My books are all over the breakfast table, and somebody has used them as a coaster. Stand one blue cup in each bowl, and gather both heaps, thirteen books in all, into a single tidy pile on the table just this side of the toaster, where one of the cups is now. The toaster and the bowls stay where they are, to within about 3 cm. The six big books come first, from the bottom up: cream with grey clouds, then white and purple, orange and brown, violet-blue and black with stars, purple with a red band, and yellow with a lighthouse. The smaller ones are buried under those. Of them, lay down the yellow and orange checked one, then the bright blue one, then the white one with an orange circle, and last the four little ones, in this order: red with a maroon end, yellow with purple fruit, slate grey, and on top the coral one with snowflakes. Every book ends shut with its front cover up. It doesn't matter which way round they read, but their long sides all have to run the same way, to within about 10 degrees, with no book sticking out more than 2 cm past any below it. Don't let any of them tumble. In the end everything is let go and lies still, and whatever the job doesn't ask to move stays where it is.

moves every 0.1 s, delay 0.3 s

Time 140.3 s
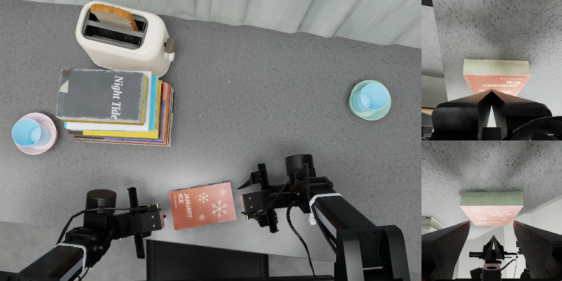C584 R521730232429569487516499401061 L472730223571569509484503599000

R502500495 L498501501
R502500496 L498501501
R502500495 L498501500
R502500496 L498500500
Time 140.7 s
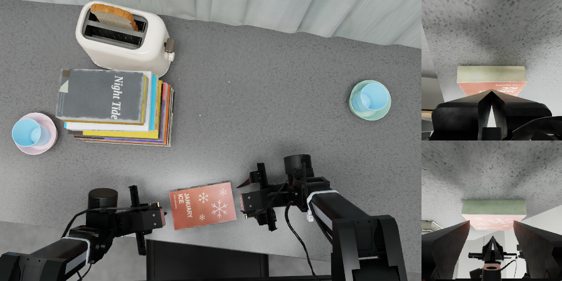C584 R521731233429569488516500401061 L472731223572569511484501599000

R501500497
hold
hold
hold
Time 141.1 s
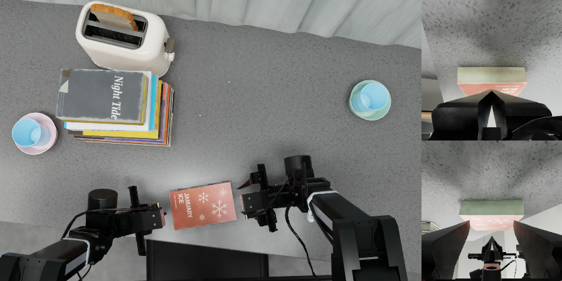C584 R522731232429569487516498401061 L471731223571570512483501599000

hold
R499508501 L501508502
R498516502501500500500 L502515504501499499500
R496521502 L504520503
R494521502 L507520503
R490514499500500501500 L510513502
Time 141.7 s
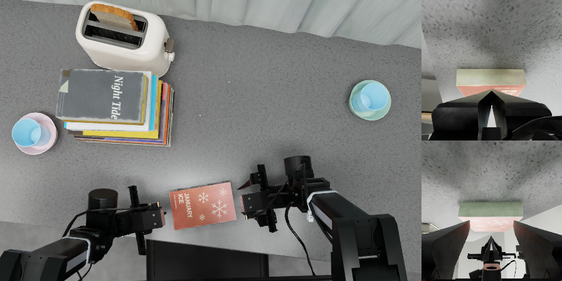C584 R522734231429570487516498401061 L471734224571570512482501598000

R488507498499500502500 L512505503501501498500
R484497496498500506500 L515495503502503495500
R482491494497499509500 L517490502502505492500
R478481494497498512500 L518479503503506490500
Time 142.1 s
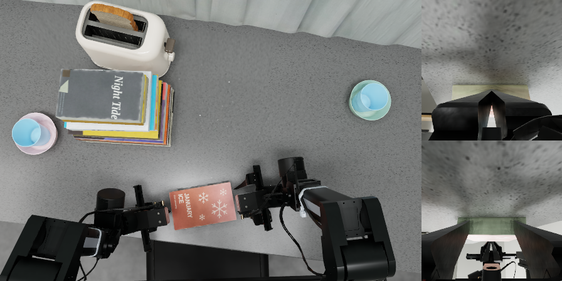C584 R519740231430570487518499402061 L474739224571569513483500598000

R473471494497498514500 L519470503503508487500
R470459497496498515500 L515459504503508487500
R467450499496497515500 L512451505502508486500
R466446500496497515500 L511446505501507485500
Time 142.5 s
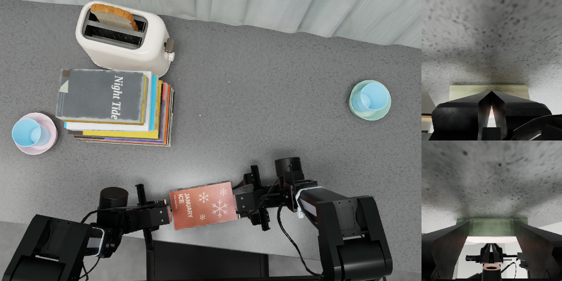C584 R519739232431571487516498401061 L474738225570570512482501598000

R466445499496497515500 L511444504501507485500
R466444499496497515500 L511442503501507484500
R466443500496497515500 L511441504501507484500
R464440502495496515500 L510438505500507483500
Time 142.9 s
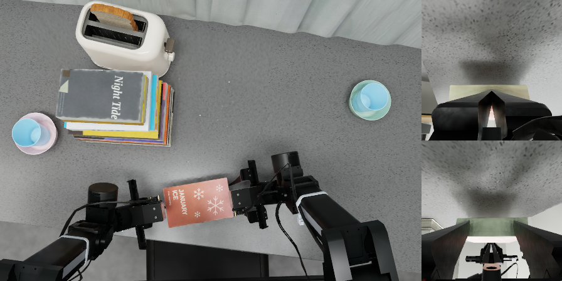C584 R515726235431571487516499401061 L470726228569571513482500598000

R463437503495496516500 L509436506500506483500
R459432505496497517500 L506430509500504482500
R456428507496498518500 L503427512500503481500
R452423510496499520500 L499424517500500481500
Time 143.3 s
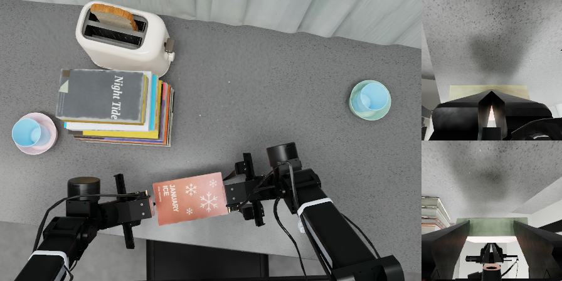C584 R510711239431571487517498401061 L465711232569571512482501598000

R449421511496499521500 L497423519500499480500
R448420511495498522500 L496423520500498481500
R449420511496497521500 L497423521500497481500
R449421510495497521500 L497425522500497481500
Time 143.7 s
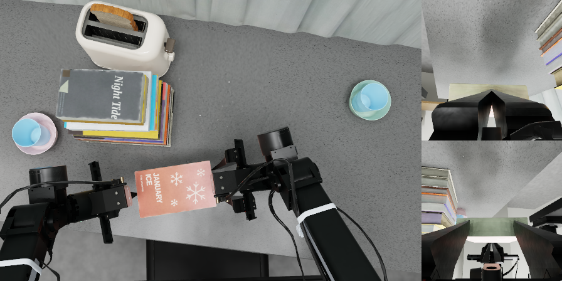C584 R501691246427568489513498401061 L456690241570569516476501597000

R449423511495497521500 L497425523501496480500
R447433519495497521500 L497435533501496480500
R446442527496498521500 L497443542502495480500
R446460535497498521500 L500460552502495479500
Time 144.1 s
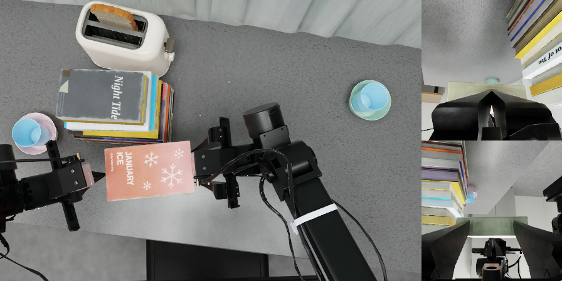C584 R489670255421561492508498400061 L445668252570567524467500595000

R447471539499498521500 L502470556502494479500
R447479542502498521500 L505479559502495478500
R447482542503498520500 L508480559503497479500
R451495527504496517500 L512496541502501480500
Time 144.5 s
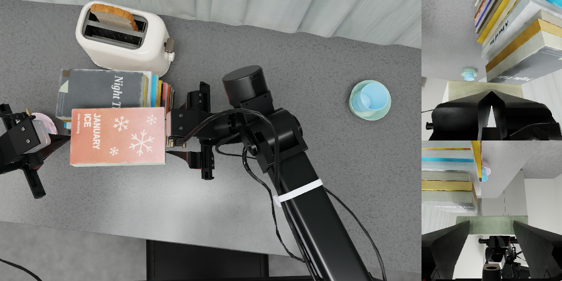C584 R477661272414551496500494400061 L433659272569563535456499590000

R456510510504493513500 L517511522501504481500
R468511498503493508500 L519511506500505484500
R478506495503495505500 L520503501500505487500
R488499496502497504500 L516496500501504490500
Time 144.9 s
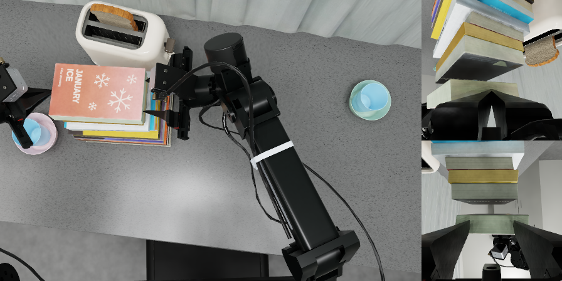C584 R467666288409541502495493400061 L423665290567560543447499585000

R495501498501498502500 L508500500500502494500
R503502500501499501500 L499501501500501496500
R511503502500500500500 L490503501499500498500
R512495503 L488496502
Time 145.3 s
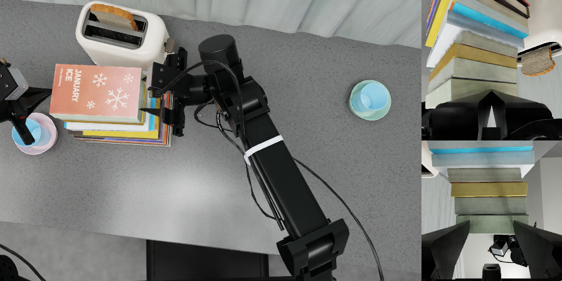C584 R466669289408540502495493400061 L422669291568559544446500584000

R511485504 L489489502501500499500
R503486501502500502500 L496491501
R499491500503499502500 L501497500
R497496500 L502501501
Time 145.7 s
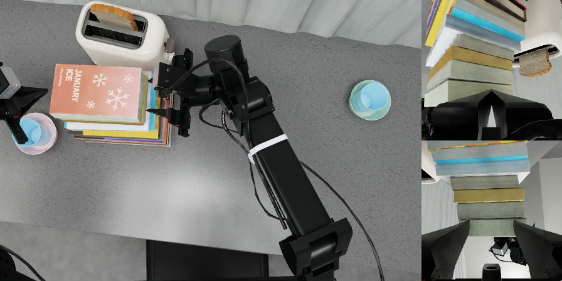C584 R470669289409542502494491401061 L418667291568559544445501584000

R497498501 L502501501
R497498501 L502500501
R498498501 L502500501
R498498501
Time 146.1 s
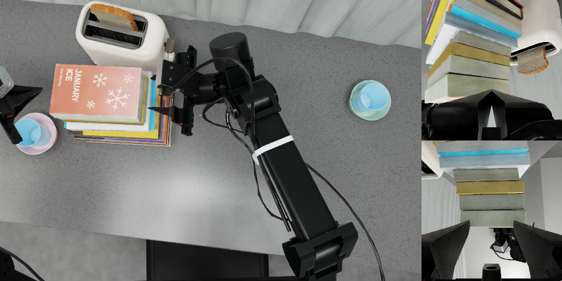C584 R471667289409541502494492400061 L418666291568559544445501584000

R499499501
hold
hold
hold
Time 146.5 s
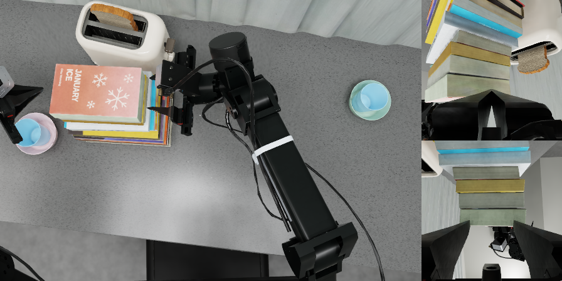C584 R470667289408540502495493400061 L418666291569558544446502584000

R509498497499500500524 L491498498500500500540
R518495493500500500524 L482495496500500500540
R534493485500503500514 L475494488500496500540
R545490480500507500500 L472494481499492500540
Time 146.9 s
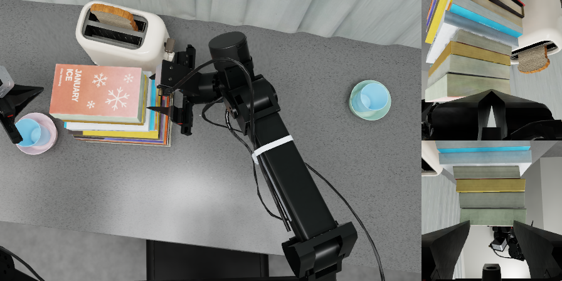C584 R470667289408540502495493400070 L418666292569557543446501584011

R547491476501510500500 L479495476500488501540
R545494474502512501500 L486495474501485501525
R546497473501514500500 L488497474501482501509
R548498473501516500500 L485498474501480502500
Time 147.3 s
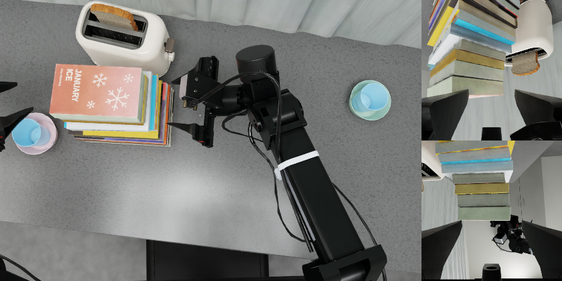C584 R485664281409540508489493401083 L408665285566557548439503579075

R540498480501513499500 L486499480500483502500
R529498485501510499500 L489498486500487502500
R515500493500506499500 L493500493500493502500
R507500498500504499500 L495500498500496502500
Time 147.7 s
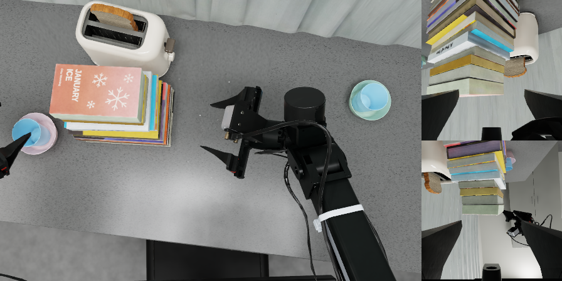C584 R502663271411539523473494404083 L406663274554557562424502565084

R503501501 L496500500
R503501500 L497500500
R502500500 L497500499
R502500500 L497500499
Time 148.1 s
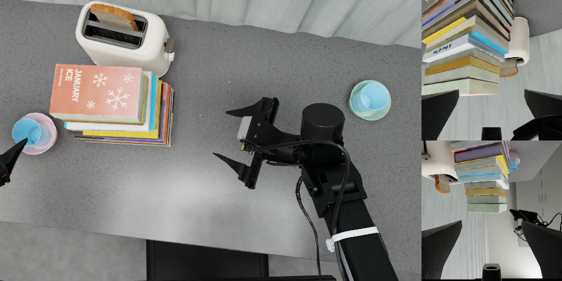C584 R505663269412539526469494405083 L405664273551557565421503561084

L497500500
hold
hold
hold
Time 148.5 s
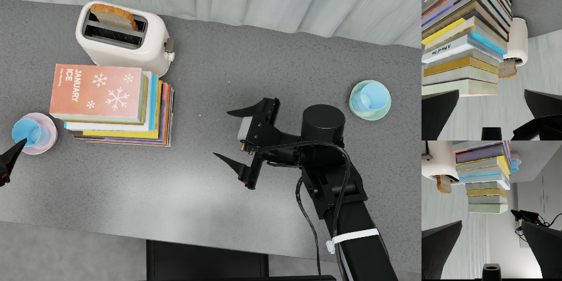C584 R506663269413540527468494406083 L404663273550557565420502560084

hold
hold
hold
hold
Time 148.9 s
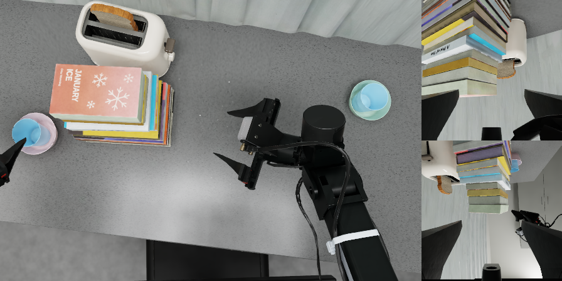C584 R506663269413540528467494406083 L404664273549558565420501560084

hold
hold
hold
hold
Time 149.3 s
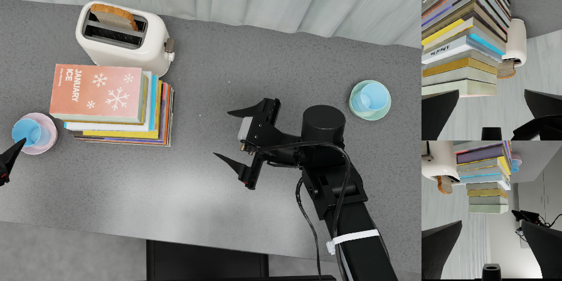C584 R506663269413540528467494406083 L404664273549558565420501560084

hold
hold
hold
hold
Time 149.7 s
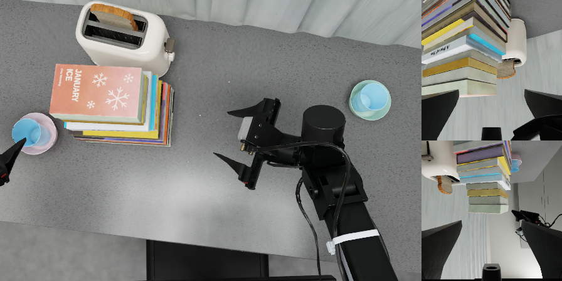C584 R506663269413540528467494406083 L404664273549558565420501560084

done
